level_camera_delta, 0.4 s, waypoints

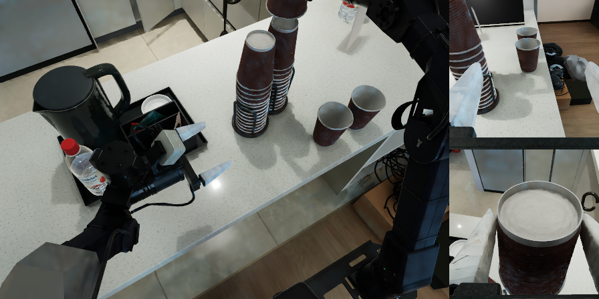R 134 324 591, -66 18 73, 74 0 67, 66. L -23 483 287, 87 0 50, 50 7 -86, 84. Camera 736, 0 87 50, 100 0 0

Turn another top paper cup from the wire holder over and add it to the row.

R487499460500489500497 L500499500562500535502
